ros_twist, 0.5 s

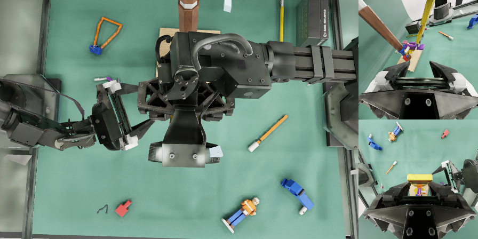R -52 12 265, -14 0 -99, 2 100 -1, 54. L -5 97 147, 42 -83 -37, -89 -29 -36, 62. Camera -154 8 795, 17 3 -98, 1 -100 -3

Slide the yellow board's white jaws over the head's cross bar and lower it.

right_twist: {linear: {x: 0.002, y: 0.003, z: -0.003}, angular: {x: -0.01, y: -0.01, z: 0.00}}
right_gripper: {position: 0.041}
left_twist: {linear: {x: 0.000, y: 0.000, z: 0.000}, angular: {x: 0.00, y: 0.00, z: 0.00}}
left_gripper: {position: 0.062}
